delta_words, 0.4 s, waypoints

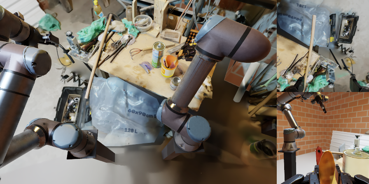R 237 784 671, -97 14 -22, -22 -2 98, 33. L -429 536 528, -3 88 47, -100 -1 -6, 87. Camera 962, -2 89 46, 100 2 0

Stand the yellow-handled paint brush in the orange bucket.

R right 22 up 21 away 5 tipaway 0 L open 1
